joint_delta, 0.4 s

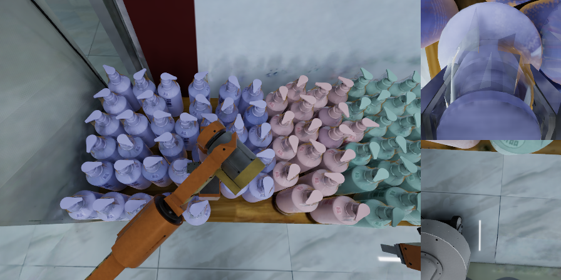R joints 74 24 -43 -115 92 67 63, 358 -448 230, 2 4 -100, -1 -100 -4, 84. L joints -25 109 -67 -42 -15 111 -137, 558 14 194, 0 1 -100, 100 -4 0, 32. Camera 445 24 750, 36 -3 -93, -4 -100 2

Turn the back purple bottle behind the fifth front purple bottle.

L511487535490467491432520
